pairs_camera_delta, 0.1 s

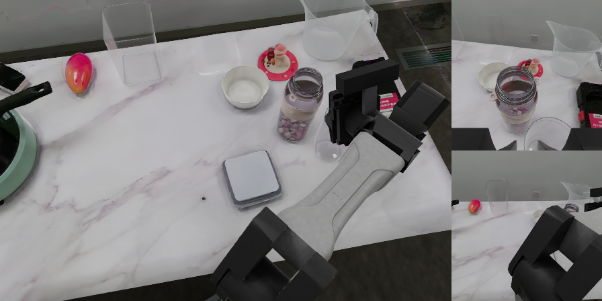R 213 -61 722, -24 -50 83, 95 -29 10, 26. Camera 804, 0 -45 -89

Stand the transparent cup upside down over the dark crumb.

position x=-2 y=+4 z=+26 rotation rx=-2.9 ry=-1.4 rz=+1.8 grip=-1
